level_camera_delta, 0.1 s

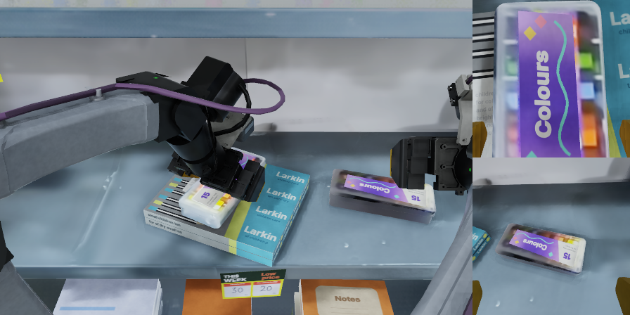R 275 336 445, 0 55 84, 100 1 0, 93. L -20 447 538, 26 85 45, 87 0 -49, 93. Camera 510, 0 60 80, 100 0 0

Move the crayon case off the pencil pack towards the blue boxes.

L499501501499500500459
